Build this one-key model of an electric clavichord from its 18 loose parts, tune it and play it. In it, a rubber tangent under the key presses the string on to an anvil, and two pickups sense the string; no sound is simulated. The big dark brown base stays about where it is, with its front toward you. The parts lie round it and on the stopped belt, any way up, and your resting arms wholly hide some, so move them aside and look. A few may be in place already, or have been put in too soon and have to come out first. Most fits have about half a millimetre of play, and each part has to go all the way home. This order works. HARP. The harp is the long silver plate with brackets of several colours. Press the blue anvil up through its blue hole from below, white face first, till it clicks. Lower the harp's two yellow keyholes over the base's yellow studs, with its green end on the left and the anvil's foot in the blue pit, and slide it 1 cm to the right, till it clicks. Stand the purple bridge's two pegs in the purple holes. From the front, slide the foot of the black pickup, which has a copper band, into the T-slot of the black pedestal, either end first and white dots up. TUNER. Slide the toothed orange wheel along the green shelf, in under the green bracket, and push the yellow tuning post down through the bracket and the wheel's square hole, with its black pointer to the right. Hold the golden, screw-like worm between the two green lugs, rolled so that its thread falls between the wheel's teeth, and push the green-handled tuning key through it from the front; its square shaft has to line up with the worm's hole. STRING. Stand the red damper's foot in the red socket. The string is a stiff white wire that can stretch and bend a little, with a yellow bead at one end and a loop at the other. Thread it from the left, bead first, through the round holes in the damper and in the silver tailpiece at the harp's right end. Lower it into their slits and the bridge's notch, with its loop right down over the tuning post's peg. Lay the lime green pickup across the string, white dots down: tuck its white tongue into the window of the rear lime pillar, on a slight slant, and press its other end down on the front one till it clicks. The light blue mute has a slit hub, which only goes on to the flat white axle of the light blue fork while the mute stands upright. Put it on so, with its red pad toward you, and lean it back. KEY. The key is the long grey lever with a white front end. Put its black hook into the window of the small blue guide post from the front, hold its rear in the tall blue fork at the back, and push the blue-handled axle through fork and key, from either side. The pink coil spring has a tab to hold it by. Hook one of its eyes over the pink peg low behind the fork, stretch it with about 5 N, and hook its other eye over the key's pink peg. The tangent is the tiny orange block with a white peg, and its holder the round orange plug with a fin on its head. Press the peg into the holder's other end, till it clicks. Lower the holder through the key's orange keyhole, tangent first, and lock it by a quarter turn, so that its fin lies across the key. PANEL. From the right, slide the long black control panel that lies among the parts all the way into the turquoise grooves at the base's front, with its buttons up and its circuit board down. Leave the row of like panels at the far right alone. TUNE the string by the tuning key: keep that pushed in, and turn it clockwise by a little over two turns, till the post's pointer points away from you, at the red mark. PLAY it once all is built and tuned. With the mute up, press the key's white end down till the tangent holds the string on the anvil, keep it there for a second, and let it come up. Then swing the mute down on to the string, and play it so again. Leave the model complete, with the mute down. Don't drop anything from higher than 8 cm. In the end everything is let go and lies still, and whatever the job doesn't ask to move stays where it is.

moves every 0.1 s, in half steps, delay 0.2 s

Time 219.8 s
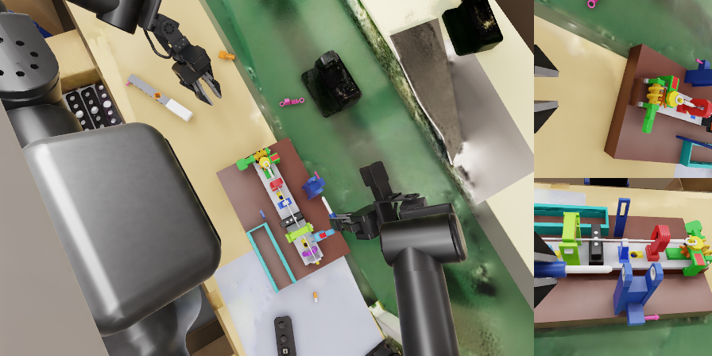C579 R540702258446584502578549539016e547618187 L464708341542579455427500432023e385600358

R497504501
hold
hold
hold
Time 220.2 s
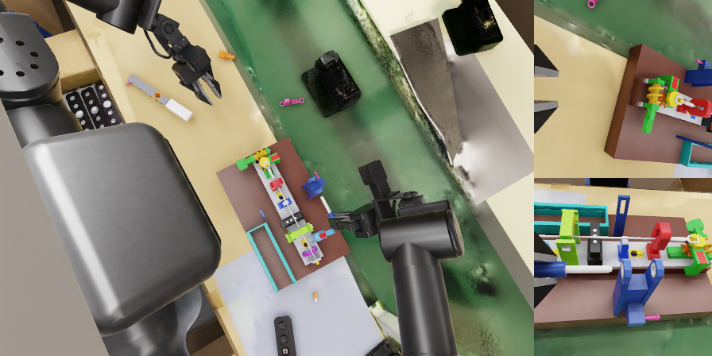C579 R540704258445584502577550539016e547619189 L464708341542579455427500432023e385600358

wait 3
R498500508
R496500512
R496500512
R496502507
R497500505
R497500505
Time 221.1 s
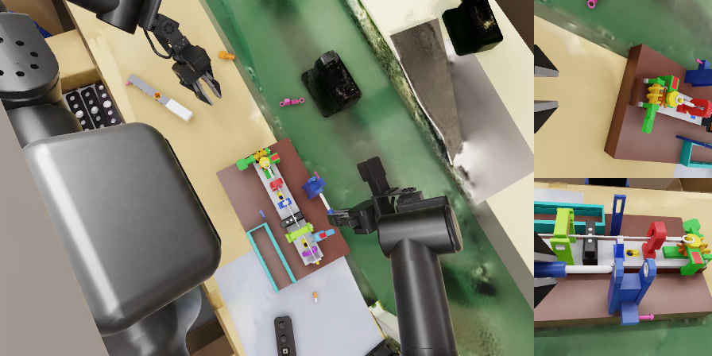C579 R540704260445584502577550540016e547619191 L464708341542579455427500432023e385600358

R497500505
R496500504
R496500503
R497500505
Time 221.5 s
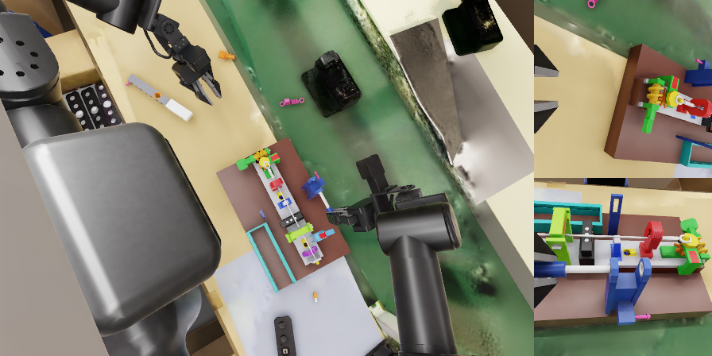C579 R539704261445584502577550540016e547619192 L464708341542579455427500432023e385600358

R498500504
hold
hold
hold
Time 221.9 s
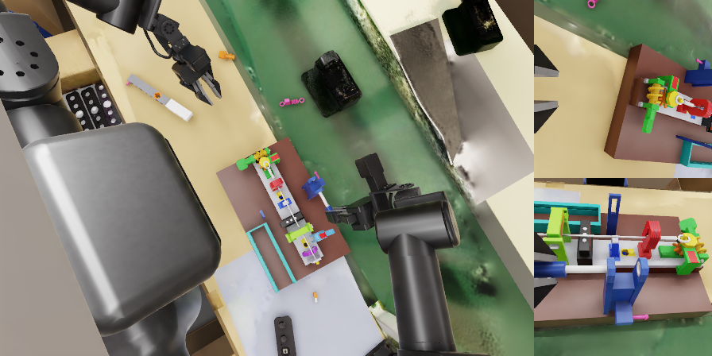C579 R539704262445584501577550539016e547619192 L464708341542579455427500432023e385600358

L489506504506498505500
L479512507513498513500
L464514509521496521500
L456516512526496529500
L436524517532494534505
L420534521535492538505
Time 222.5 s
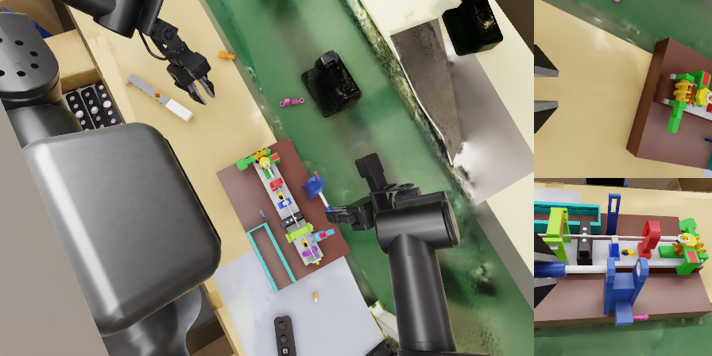C579 R539704262445584502577550539016e547619192 L457712344531589466429498430023e383598357

L404540522529490532523
L401542520522490527521
L401544520519490525525
L411540516518492522515
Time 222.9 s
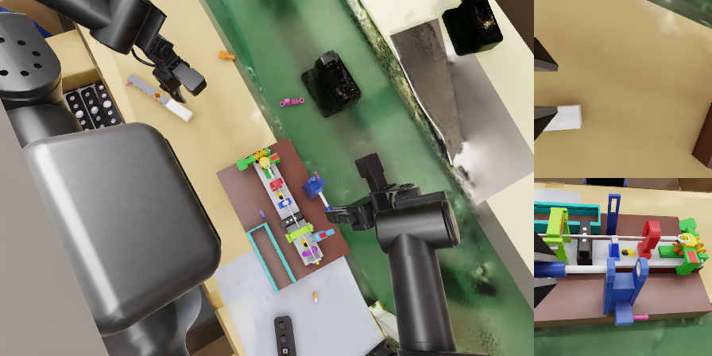C579 R539704262445584502577550539016e547619192 L440719350510599489434499425039e382597356

L428532514517494520509
L439528510515494519500
L462520505511496514500
L475514501506498510500
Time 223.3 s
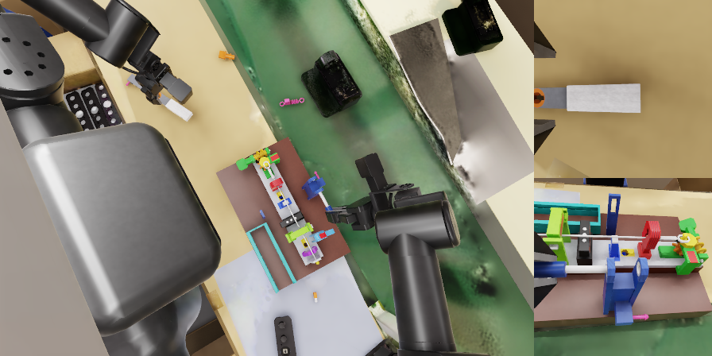C579 R539704262445584502577550539016e547619192 L423726355495600504439500421059e383599357

L491506500
L496502498
hold
hold
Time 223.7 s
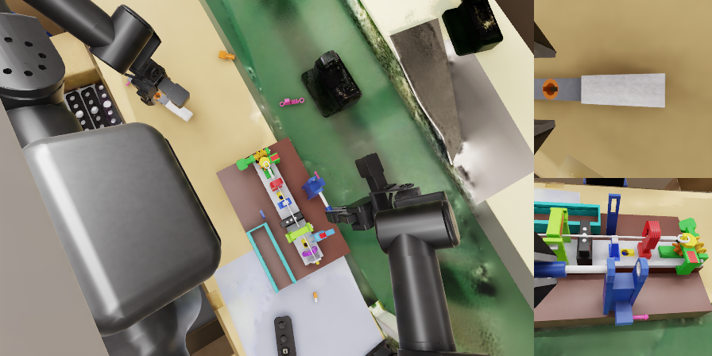C579 R539704262445584502577550539016e547619192 L418729355489599508441500420059e385601358

L501518498500500500486
L501532498500500500486
L501532498498502499490
L501520498
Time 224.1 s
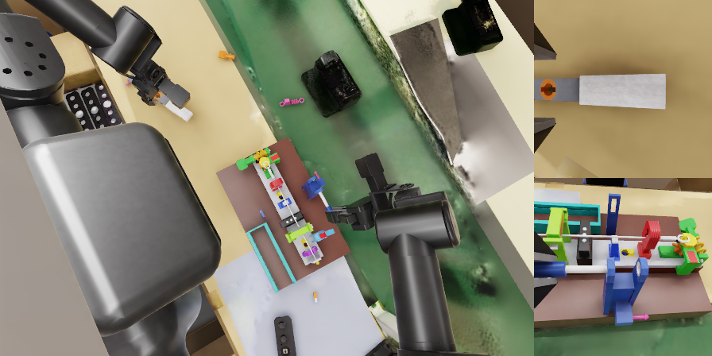C579 R539704262445584502577550539016e547619192 L418731355489599508441500419052e386602358

L498518499500500500493
L501518498500500500494
L498518499
L500516500
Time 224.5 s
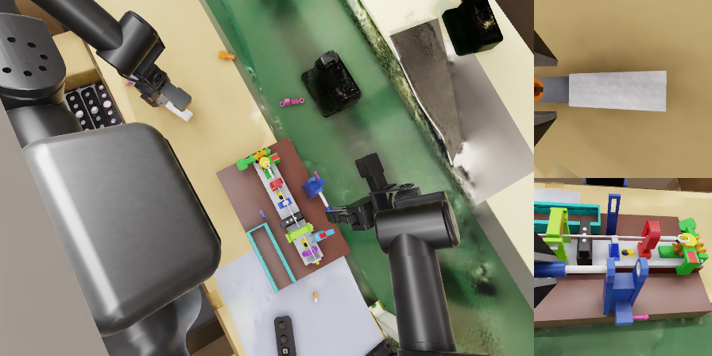C579 R539704262445584502577550539016e547619192 L418735355489599508441500420042e389605359

L498516499
L501512498
L501510498
L501508498
